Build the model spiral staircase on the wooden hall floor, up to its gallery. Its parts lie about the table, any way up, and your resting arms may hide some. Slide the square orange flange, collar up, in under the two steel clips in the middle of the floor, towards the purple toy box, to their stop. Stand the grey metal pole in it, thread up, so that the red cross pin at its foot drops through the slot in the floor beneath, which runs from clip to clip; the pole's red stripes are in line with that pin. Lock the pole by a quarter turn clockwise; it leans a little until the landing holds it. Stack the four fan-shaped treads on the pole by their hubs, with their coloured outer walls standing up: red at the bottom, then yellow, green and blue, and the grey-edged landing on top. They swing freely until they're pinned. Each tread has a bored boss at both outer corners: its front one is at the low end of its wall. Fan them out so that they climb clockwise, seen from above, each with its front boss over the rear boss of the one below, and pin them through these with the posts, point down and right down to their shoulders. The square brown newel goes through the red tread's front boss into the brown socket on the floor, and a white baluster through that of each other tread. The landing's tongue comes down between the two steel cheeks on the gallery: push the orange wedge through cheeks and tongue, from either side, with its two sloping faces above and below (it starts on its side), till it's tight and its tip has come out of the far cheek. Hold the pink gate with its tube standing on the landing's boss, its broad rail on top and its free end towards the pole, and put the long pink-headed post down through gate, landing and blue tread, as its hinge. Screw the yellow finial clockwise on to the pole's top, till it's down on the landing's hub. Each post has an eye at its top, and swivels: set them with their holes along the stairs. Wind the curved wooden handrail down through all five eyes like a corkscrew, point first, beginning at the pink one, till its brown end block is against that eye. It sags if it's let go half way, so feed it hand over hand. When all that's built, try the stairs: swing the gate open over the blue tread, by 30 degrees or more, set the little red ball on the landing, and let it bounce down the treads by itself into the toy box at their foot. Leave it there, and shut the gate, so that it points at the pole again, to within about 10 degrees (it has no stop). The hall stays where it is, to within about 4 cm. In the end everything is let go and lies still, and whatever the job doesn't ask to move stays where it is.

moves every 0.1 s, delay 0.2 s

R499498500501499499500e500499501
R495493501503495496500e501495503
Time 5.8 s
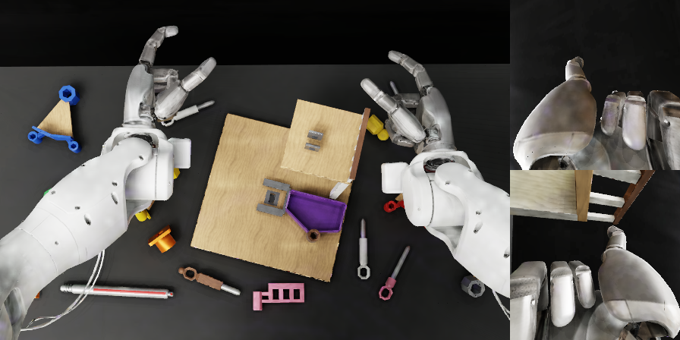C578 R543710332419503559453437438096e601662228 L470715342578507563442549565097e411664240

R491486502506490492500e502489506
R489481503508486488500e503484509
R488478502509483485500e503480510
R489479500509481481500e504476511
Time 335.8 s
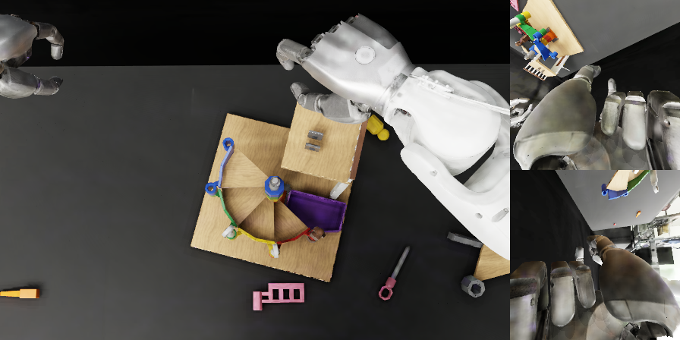C578 R507668319454584527528543414018e597660234 L421695330529596504490499599028e391622231

R536529547496531516500e474542485
R551550542493536517500e470545478
R566573529489541517500e468545470
R577596510484543516500e467542464
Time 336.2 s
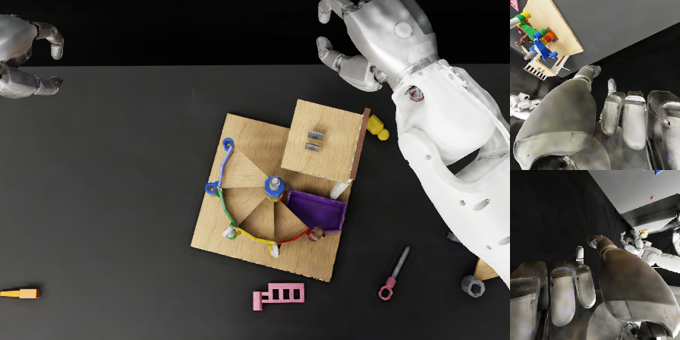C578 R527684341454573550466538414018e585677225 L421695330529596504490499599028e391622231

R578611486481542513500e467537461
R571615462480538509500e470530460
R558604449481532506500e475522464
R542582450484524504500e481514472
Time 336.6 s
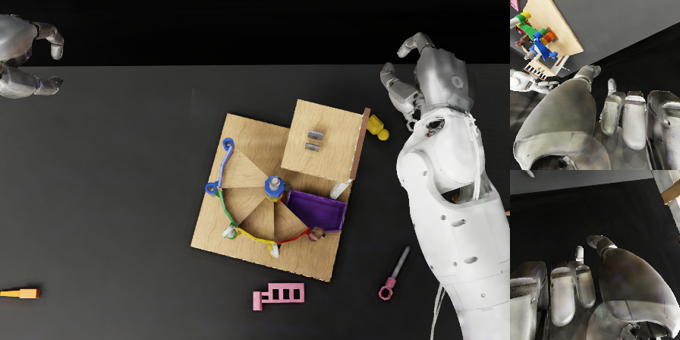C578 R558725336471580553420511441018e574690213 L421695330529596504490499599028e391622231

R522548466490514503500e488508483
R506517486496505501500e495503493
R501502498
hold
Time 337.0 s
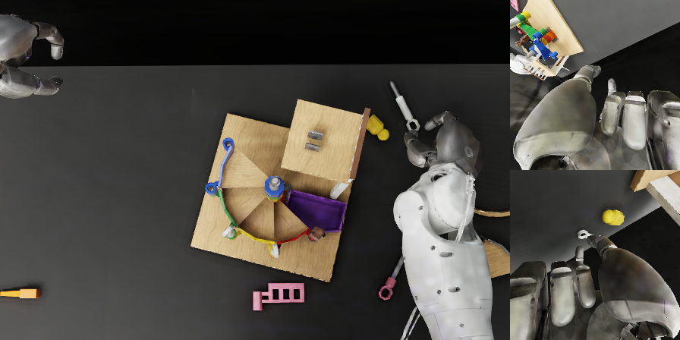C578 R569748321480587545408499461018e568695204 L421695330529596504490499599028e391622231

hold
hold
R500502501500500500515
R499503501500500500515
R498502502500500500507
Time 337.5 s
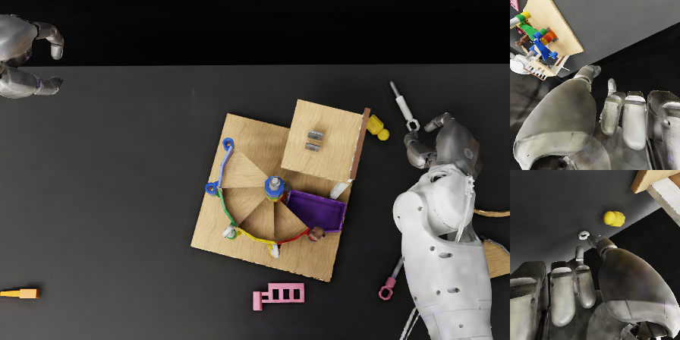C578 R569748321480587545408499461025e568695204 L421695330529596504490499599028e391622231

R499502502
R499502502e506498503
R498502501e507498503
R500502501
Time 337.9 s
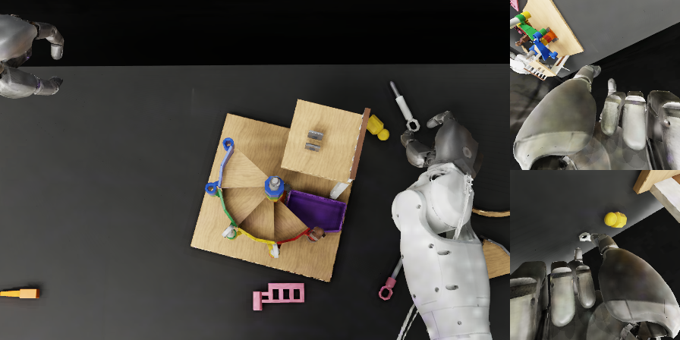C578 R569749322480587545408499461032e568695205 L421695330529596504490499599028e391622231

R499503502
R499502502
R499502502
R498503502
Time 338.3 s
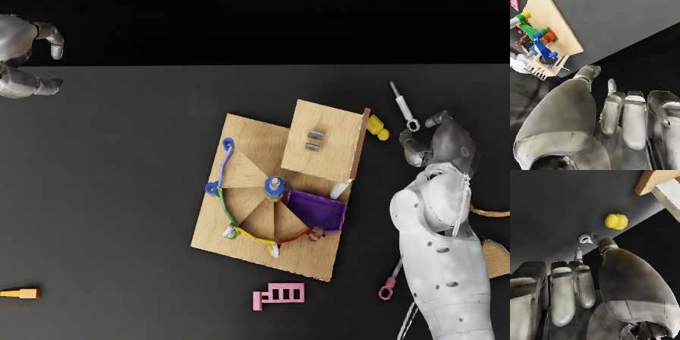C578 R569750323480587545408499461032e569695206 L421695330529596504490499599028e391622231

R498503502
R498502502
R498502502
R498502502
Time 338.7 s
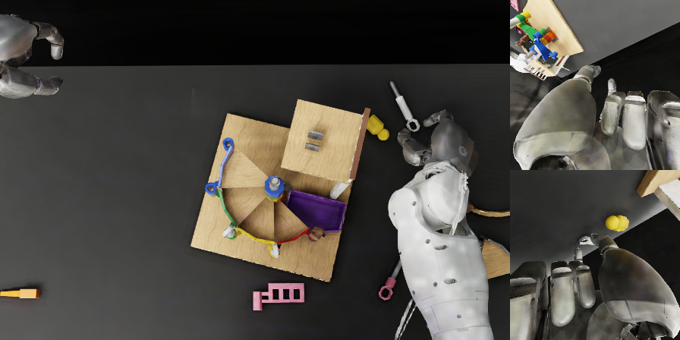C578 R568752323480587545408499461032e568694208 L421695330529596504490499599028e391622231

R499502502
R499503502e504498504
R498502502e505498504
R501502502
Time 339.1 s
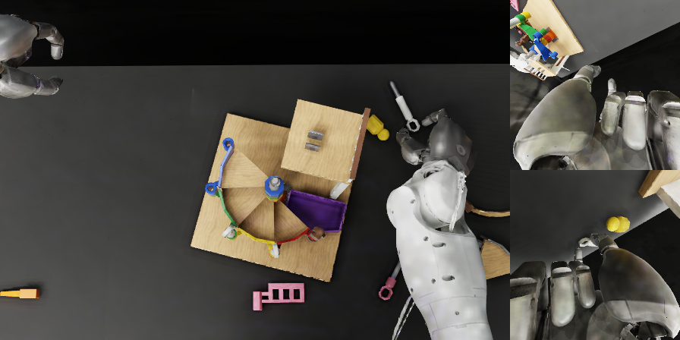C578 R567753324480587545408499461032e568694209 L421695330529596504490499599028e391622231

R500503501
R499502501
R498501501
hold
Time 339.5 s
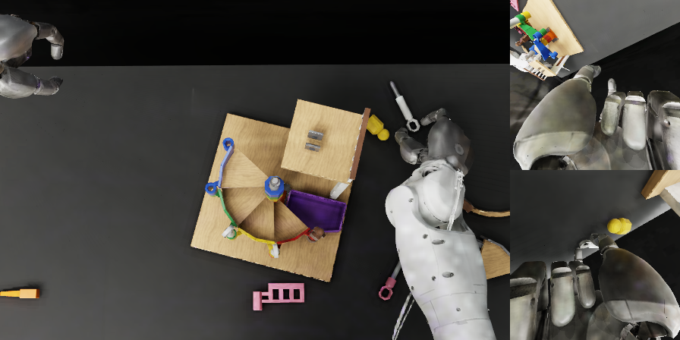C578 R568754324480587545408499461032e569694210 L421695330529596504490499599028e391622231

hold
hold
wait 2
R500500500500501500467
R500500500500501500467
